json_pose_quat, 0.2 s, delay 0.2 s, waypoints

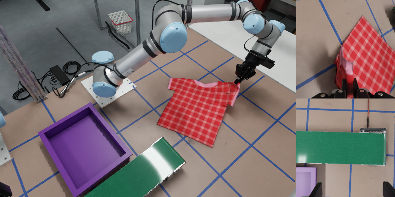R 520 -226 380, 14 -1 -99, 3 -100 2, 88. L 544 842 170, 5 -58 -81, -44 -74 51, 11. Camera 819 26 956, -48 39 -79, 63 78 0
{"right": {"position": [0.520, -0.226, 0.380], "rotation": [0.007, 0.997, 0.017, 0.071], "gripper": 0.088}, "left": {"position": [0.544, 0.842, 0.170], "rotation": [0.292, 0.929, -0.209, 0.090], "gripper": 0.011}}

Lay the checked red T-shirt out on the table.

{"left": {"position": [0.570, 0.891, 0.068], "rotation": [0.287, 0.934, -0.196, 0.087], "gripper": 0.000}}
